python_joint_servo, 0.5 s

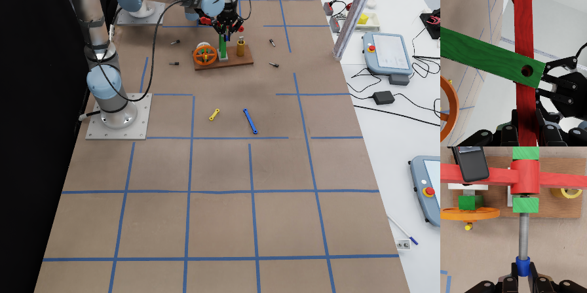R joints 107 -84 103 -110 -92 -84, 463 -109 201, 0 -4 -100, 99 16 -1, 15. L joints -91 -130 -137 86 23 -109, 398 -10 209, 39 -92 -1, 32 13 94, 20. Camera 426 -1138 1018, 0 51 -86, 100 -1 0
right.servo_j([1.865, -1.457, 1.797, -1.912, -1.606, -1.460])
right.gripper.move(0.015)
left.servo_j([-1.582, -2.276, -2.394, 1.508, 0.405, -1.909])
left.gripper.move(0.020)

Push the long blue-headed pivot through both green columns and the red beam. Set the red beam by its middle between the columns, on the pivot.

right.servo_j([1.873, -1.451, 1.790, -1.910, -1.606, -1.451])
right.gripper.move(0.000)
left.servo_j([-1.575, -2.307, -2.369, 1.581, 0.389, -1.979])
left.gripper.move(0.000)
